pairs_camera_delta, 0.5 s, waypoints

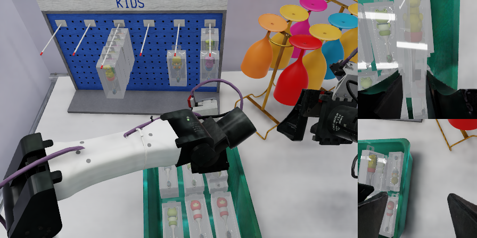R 262 17 617, -33 -23 92, 94 4 35, 81. L 75 106 693, 14 7 99, 98 -15 -13, 29. Camera 751, -4 -65 -76

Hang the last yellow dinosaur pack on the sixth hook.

R: position x=-69 y=+15 z=+33 rotation rx=-8.8 ry=-23.1 rz=+7.3 grip=+1 | L: position x=+19 y=-21 z=-17 rotation rx=+15.3 ry=+23.4 rz=+0.4 grip=-13
